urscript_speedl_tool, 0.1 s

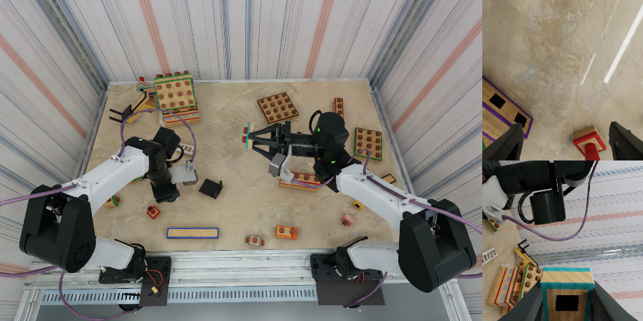R 24 563 377, -99 0 12, 1 -99 13, 31. L -232 777 333, -1 100 2, 34 2 -94, 63. Camera 845, -1 87 49, 100 1 0

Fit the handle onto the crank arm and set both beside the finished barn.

speedl(in_tool([0.000, 0.000, 0.000, 0.00, 0.00, 0.00]), a=5) # right
rq_move(255) # right
speedl(in_tool([-0.092, 0.012, 0.004, -0.04, -0.02, -0.68]), a=5) # left
rq_move(78) # left
